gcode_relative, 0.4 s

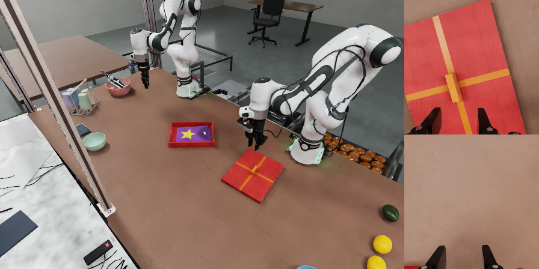R 369 -481 247, 0 1 -100, -69 -72 0, 40. L 296 350 181, 9 10 -99, -17 -98 -11, 40. Camera 1082 759 972, -54 -54 -64, -71 71 0

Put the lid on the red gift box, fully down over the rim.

T1 G91 G1 X0.0 Y0.0 Z0.0 A0.0 B0.0 C0.0 S39.7
T2 G91 G1 X-0.7 Y18.6 Z2.2 A-1.2 B1.5 C6.8 S40.1
